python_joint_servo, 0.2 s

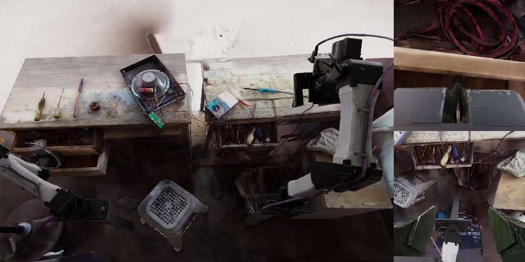R joints -10 86 110 -87 -5 -10, 279 -439 313, 47 1 -88, 3 -100 0, 87. L joints 56 143 40 62 46 25, 296 641 -121, 89 4 -45, 9 -99 10, 0. Camera -152 -49 933, 47 -2 -88, -3 -100 0
right.servo_j([-0.176, 1.498, 1.913, -1.510, -0.090, -0.177])
right.gripper.move(0.087)
left.servo_j([0.977, 2.495, 0.691, 1.091, 0.803, 0.441])
left.gripper.move(0.000)

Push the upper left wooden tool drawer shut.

left.servo_j([0.915, 2.545, 0.785, 1.307, 0.842, 0.329])
